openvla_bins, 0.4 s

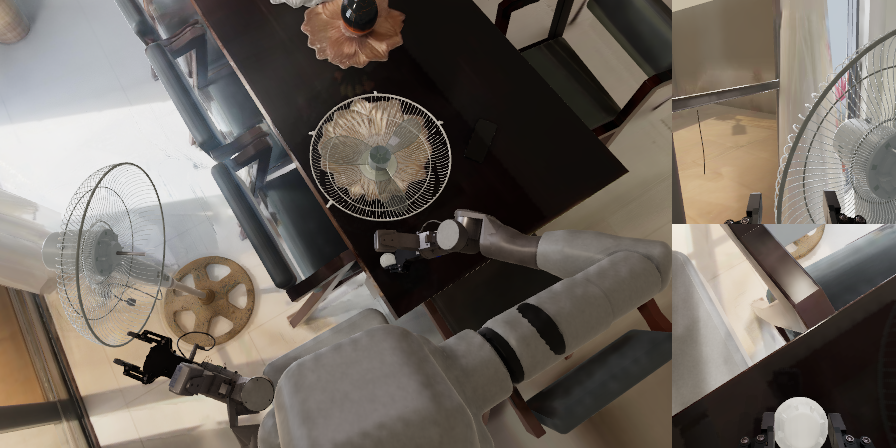R 143 93 1143, -49 27 83, 2 -95 32, 39. L -393 237 815, -93 -37 -2, 34 -89 30, 45. Camera 1136, 0 -32 -95

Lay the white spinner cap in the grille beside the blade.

130 107 94 128 129 134 0 128 128 128 128 128 128 165
